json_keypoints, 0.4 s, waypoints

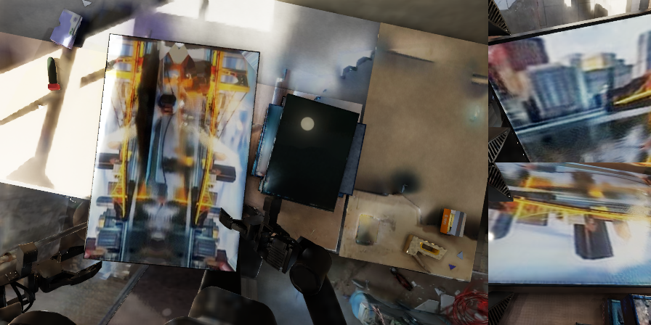R 130 69 32, 10 65 -76, 25 -75 -61, 103. L -196 462 17, 27 -45 -85, -1 -88 47, 103. Camera 285 99 785, 2 -3 -100, 34 -94 3
{"right": {"points": [118.1, -8.6, 122.5, 114.4, 115.4, 69.4, 145.1, 23.0, -5.8]}, "left": {"points": [-228.7, 516.4, 119.2, -196.6, 407.6, 46.3, -195.4, 516.2, -11.4]}}

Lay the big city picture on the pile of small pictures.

{"right": {"points": [119.4, -11.1, 126.5, 114.5, 113.9, 76.0, 145.6, 23.3, -1.2]}, "left": {"points": [-243.0, 497.8, 117.8, -210.5, 386.2, 49.4, -210.3, 492.2, -12.9]}}
